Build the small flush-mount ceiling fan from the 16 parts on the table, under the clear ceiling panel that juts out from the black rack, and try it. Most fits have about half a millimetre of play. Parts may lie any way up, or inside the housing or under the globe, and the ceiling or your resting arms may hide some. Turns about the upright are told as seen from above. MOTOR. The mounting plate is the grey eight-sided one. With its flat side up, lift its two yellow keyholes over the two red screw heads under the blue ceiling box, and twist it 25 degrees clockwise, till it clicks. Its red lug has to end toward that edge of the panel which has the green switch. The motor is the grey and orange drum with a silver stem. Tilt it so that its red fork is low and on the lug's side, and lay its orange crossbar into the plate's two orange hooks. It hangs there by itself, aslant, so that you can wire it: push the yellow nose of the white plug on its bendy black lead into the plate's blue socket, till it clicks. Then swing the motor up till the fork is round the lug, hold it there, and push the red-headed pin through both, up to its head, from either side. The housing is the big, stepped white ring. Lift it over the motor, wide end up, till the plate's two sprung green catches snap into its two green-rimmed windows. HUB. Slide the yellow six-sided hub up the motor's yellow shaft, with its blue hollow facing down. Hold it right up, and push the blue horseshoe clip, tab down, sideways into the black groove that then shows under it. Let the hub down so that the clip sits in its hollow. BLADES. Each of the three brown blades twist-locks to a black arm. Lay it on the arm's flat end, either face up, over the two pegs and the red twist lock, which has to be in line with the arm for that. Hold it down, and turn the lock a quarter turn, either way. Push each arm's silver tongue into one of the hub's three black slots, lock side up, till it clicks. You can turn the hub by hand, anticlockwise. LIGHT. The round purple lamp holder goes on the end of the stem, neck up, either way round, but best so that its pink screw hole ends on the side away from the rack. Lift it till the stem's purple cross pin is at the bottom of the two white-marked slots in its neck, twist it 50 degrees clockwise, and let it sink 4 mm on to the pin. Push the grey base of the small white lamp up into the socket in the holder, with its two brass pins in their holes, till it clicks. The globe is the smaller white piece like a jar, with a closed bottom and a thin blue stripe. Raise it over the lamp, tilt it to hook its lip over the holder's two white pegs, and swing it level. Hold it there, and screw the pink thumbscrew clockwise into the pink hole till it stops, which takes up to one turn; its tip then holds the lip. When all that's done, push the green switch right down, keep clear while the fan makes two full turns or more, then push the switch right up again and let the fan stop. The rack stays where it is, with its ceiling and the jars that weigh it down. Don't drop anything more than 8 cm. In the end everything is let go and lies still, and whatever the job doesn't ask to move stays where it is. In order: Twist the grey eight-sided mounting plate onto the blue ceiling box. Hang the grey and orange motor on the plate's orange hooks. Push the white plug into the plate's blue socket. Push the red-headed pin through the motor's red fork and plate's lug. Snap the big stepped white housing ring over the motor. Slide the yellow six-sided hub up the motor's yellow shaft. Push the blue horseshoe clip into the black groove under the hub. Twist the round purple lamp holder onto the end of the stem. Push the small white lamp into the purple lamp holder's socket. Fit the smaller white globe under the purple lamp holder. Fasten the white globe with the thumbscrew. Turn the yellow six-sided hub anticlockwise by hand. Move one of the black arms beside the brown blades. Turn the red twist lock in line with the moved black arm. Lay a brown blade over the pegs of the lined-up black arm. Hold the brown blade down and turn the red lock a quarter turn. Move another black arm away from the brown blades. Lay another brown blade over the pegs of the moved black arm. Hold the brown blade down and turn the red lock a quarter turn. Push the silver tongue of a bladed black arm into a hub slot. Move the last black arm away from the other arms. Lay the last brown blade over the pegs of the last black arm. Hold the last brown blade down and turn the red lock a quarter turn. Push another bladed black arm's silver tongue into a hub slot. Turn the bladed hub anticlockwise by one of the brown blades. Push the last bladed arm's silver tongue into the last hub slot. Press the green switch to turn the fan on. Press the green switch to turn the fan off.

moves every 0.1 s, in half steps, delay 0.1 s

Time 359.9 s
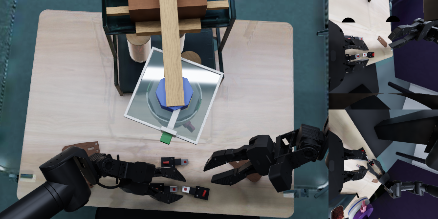C579 R532767260424559473444459572033e631687229 L516787251578561484480500402037e409708215

R501528478517480473500
R501528480517480473500
R499526480517478471500
R497526480515478471500
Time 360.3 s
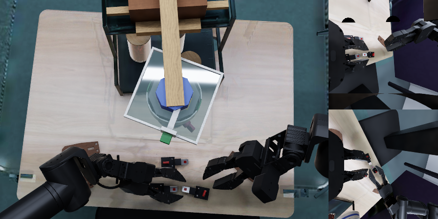C579 R533774256442576472426465558033e631685230 L516787251578561484480500402037e409708215

R493522480515478475500
R495524480517480475500
R495522480517480473500
R495520480515480475500
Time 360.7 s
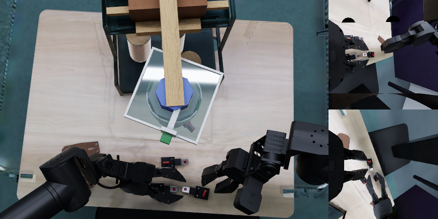C579 R534779253463589475413476543033e629687233 L516787251578561484480500402037e409708215

R493510488509486486500
R495510488507488486500
R500514492511488483500
R493510486509486486500
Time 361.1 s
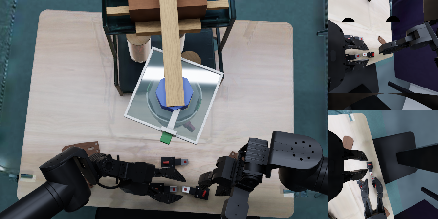C579 R534783250479595479406486532033e625690235 L516787251578561484480500402037e409708215

R498506490506492492500
R496504494504494494500
R500508496506494490500
R498508494507492488500
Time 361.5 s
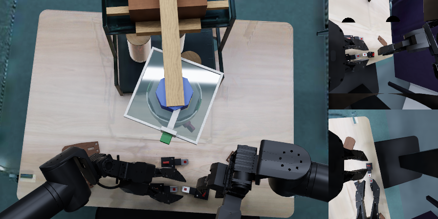C579 R534784249487598482404492526033e622692236 L516787251578561484480500402037e409708215

R498508492506490490500
R498508490506490490500
R498506496504494494500
R496500496
